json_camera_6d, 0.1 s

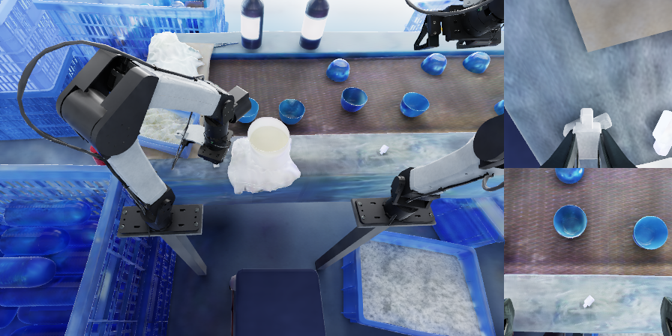R 422 -279 594, -6 1 100, 100 -4 6, 98. L -107 -27 778, -13 47 87, 29 -82 49, 16. Camera 688, 3 -50 -87
{"right": {"position": [0.422, -0.279, 0.594], "rotation": [-0.044, -0.999, 0.007, 0.997, -0.044, 0.057], "gripper": 0.098}, "left": {"position": [-0.107, -0.027, 0.778], "rotation": [-0.949, -0.313, 0.029, 0.286, -0.823, 0.491], "gripper": 0.016}}

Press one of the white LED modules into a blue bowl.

{"right": {"position": [0.422, -0.279, 0.594], "rotation": [-0.044, -0.999, 0.007, 0.997, -0.044, 0.057], "gripper": 0.098}, "left": {"position": [-0.107, -0.039, 0.756], "rotation": [-0.937, -0.345, 0.053, 0.326, -0.810, 0.487], "gripper": 0.010}}
